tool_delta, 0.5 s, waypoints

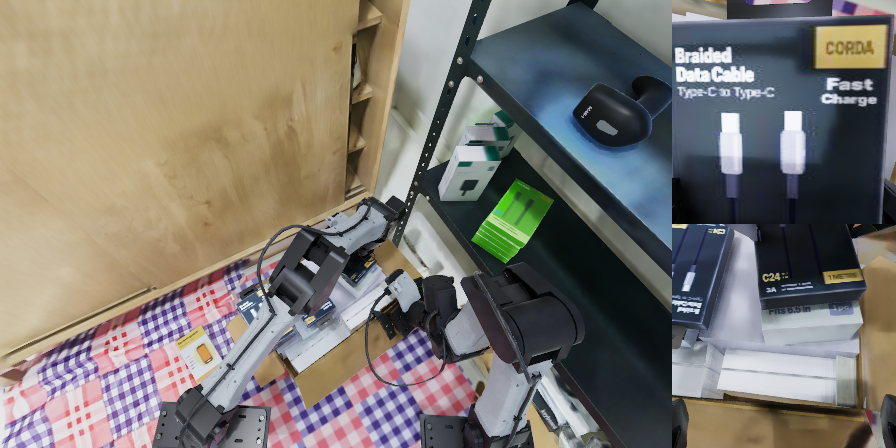R 144 889 288, -50 69 53, 73 0 68, 97. L 45 934 426, -31 94 12, 66 12 74, 87. Camera 1226, 2 87 49, 100 -2 0

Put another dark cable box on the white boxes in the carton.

R500500500500500500501 L527449460492501504474
